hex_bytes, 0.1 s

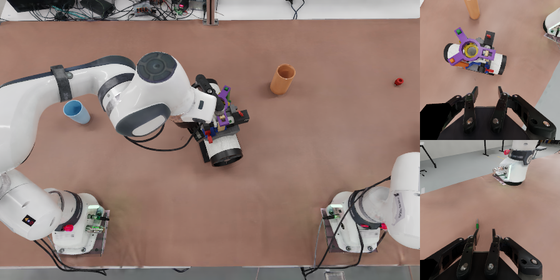R 897 960 333, -33 74 -58, -86 1 50, 34. L -51 715 304, 14 99 9, 52 0 -86, 52. Camera 1038, 0 94 35, 100 0 0

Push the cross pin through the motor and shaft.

7E87D980980580C7F19A97FC7FF804800800800640
